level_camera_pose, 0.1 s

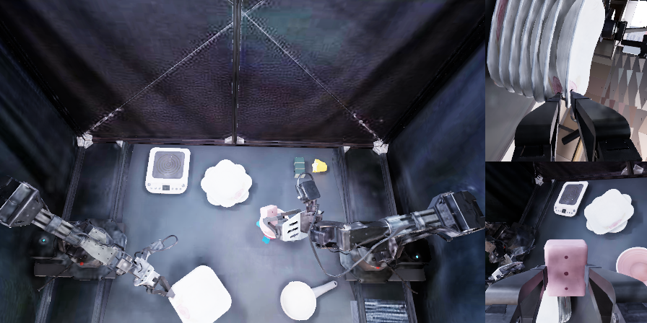R 107 900 260, -66 64 39, 75 54 38, 35. L -178 1123 87, 78 46 -43, 46 -88 -11, 7. Camera 1243, 3 90 43, 100 -3 0
R527725315434564539575554538035 L455781272578546457546412489007

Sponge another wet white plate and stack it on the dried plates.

R527725315434564539575554538000 L455781272577547457547412489000
